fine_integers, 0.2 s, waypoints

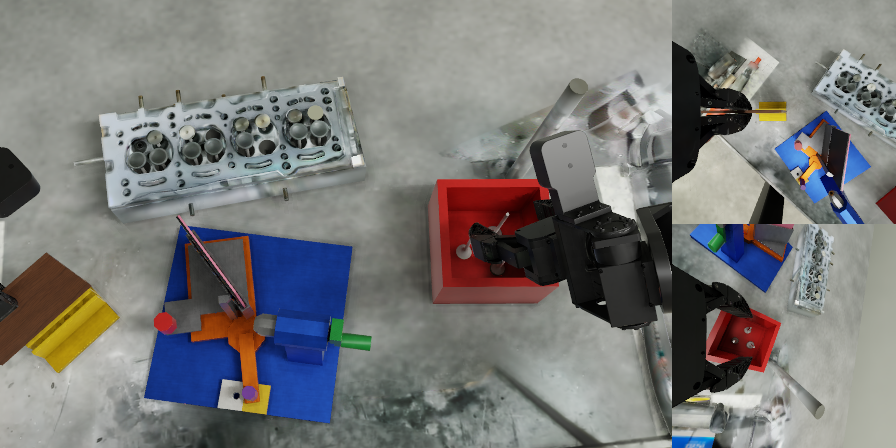R 415 -223 166, 51 14 -85, 26 -97 0, 75. L 363 380 207, -1 0 -100, -77 -64 1, 5. Camera 156 16 993, 32 -3 -95, -9 -100 0
41540,-22321,16555,-29316,-3895,-8296,7543,36281,37998,20680,28446,-13254,-108,515

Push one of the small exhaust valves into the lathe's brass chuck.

41540,-22321,16555,-29244,-3850,-8321,7203,36351,38109,20700,28480,-13178,-111,0
